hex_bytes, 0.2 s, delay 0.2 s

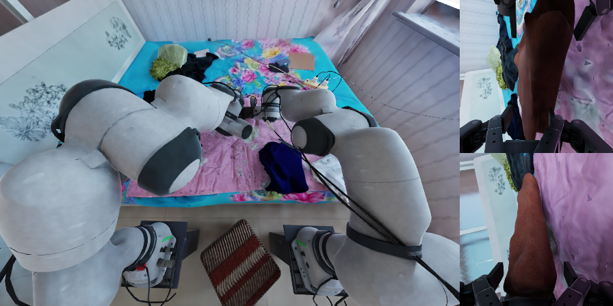R -14 643 675, -94 20 26, 14 96 -25, 89. L -106 613 612, -50 45 74, 25 89 -38, 57. Camera 715, -1 88 48, 100 2 0

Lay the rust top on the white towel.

8017FF8007FA7F98067FE8058047FC8008008005C1
